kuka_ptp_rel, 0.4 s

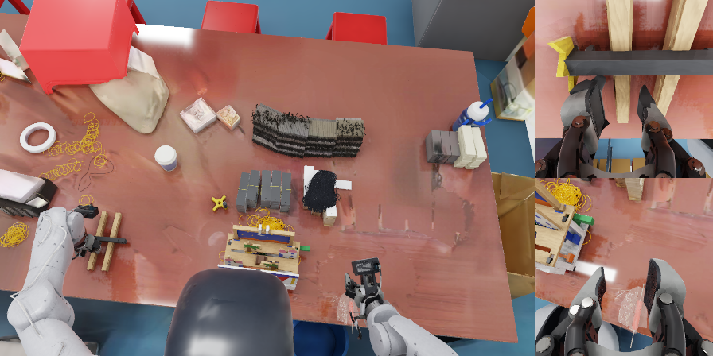R joints -31 6 -6 -131 -8 22 -2, 354 -295 192, 74 26 -62, 25 -96 -10, 42. L joints 36 -43 -28 -35 18 -16 -62, 409 546 31, 0 0 -100, 0 -100 0, 31. Camera 58 -50 1396, 44 2 -90, 8 -100 1

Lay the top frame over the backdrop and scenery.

R: GRIP(44.2)
L: PTP_REL {A1 -0.69, A2 -3.76, A3 0.75, A4 6.94, A5 1.12, A6 -2.78, A7 2.36}
L: GRIP(31.6)
